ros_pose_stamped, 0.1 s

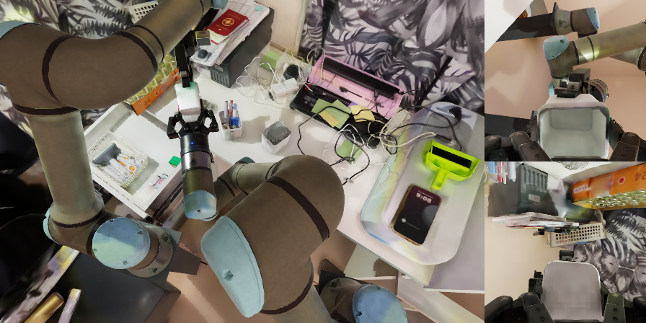R 396 257 266, 91 41 -2, -41 91 -4, 58. L 430 271 285, -85 -40 -33, -31 -12 94, 75. Camera -13 -1 881, 41 10 -91, 25 -97 0
right_pose: {position: {x: 0.3961, y: 0.2567, z: 0.2663}, orientation: {x: -0.162, y: 0.694, z: 0.133, w: 0.688}}
right_gripper: {position: 0.0578}
left_pose: {position: {x: 0.4303, y: 0.2706, z: 0.2846}, orientation: {x: 0.684, y: -0.447, z: -0.304, w: 0.490}}
left_gripper: {position: 0.0754}

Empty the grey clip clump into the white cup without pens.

right_gripper: {position: 0.0183}
left_pose: {position: {x: 0.4302, y: 0.2704, z: 0.2846}, orientation: {x: 0.683, y: -0.446, z: -0.305, w: 0.491}}
left_gripper: {position: 0.0345}
